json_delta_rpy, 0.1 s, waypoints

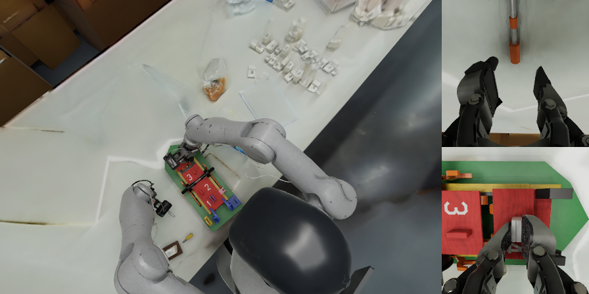R 524 -31 110, 7 50 -86, 99 -13 0, 11. L 538 202 57, 20 2 -98, -10 99 0, 38. Camera 209 44 1186, 20 -22 -95, -74 -68 0

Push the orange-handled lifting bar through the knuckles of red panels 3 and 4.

{"right": {"position": {"x": 0.7, "y": -0.9, "z": -2.5}, "rotation": {"roll": -0.3, "pitch": -0.2, "yaw": 0.1}, "grip": 0.00}, "left": {"position": {"x": 2.8, "y": -0.1, "z": -6.0}, "rotation": {"roll": 0.0, "pitch": 0.1, "yaw": -0.1}, "grip": 0.32}}
